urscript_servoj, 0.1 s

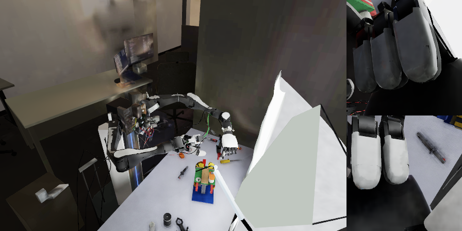R joints 5 -75 63 -135 58 -36, 437 67 277, 71 26 -66, 61 -70 38, 88, tips 28 131 77, 32 16 84, 22 77 10, 38 76 -3, 52 74 -17. L joints 6 -70 107 111 -52 -50, 529 158 207, -50 -46 -73, 70 -72 -2, 20, tips 33 -91 73, 34 -44 75, 21 -71 12, 35 -70 -1, 51 -70 -13. Camera 782 -809 1092, -45 72 -53, 85 53 0
servoj([0.0812, -1.3128, 1.1028, -2.3525, 1.0145, -0.6333]) # right
rq_move(17) # right
set_thumb([0.028, 0.131, 0.077]) # right
set_index([0.032, 0.016, 0.084]) # right
set_middle([0.022, 0.077, 0.010]) # right
set_ring([0.038, 0.076, -0.003]) # right
set_little([0.052, 0.074, -0.017]) # right
servoj([0.1117, -1.2175, 1.8680, 1.9328, -0.9104, -0.8741]) # left
rq_move(200) # left
set_thumb([0.033, -0.091, 0.073]) # left
set_index([0.034, -0.044, 0.075]) # left
set_middle([0.021, -0.071, 0.012]) # left
set_ring([0.035, -0.070, -0.001]) # left
set_little([0.051, -0.070, -0.013]) # left

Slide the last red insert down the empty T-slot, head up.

servoj([0.0826, -1.3056, 1.0844, -2.3898, 1.0167, -0.7066]) # right
rq_move(3) # right
servoj([0.0113, -1.2545, 1.8606, 2.0276, -0.9723, -0.9422]) # left
rq_move(255) # left
set_ring([0.036, -0.070, -0.001]) # left
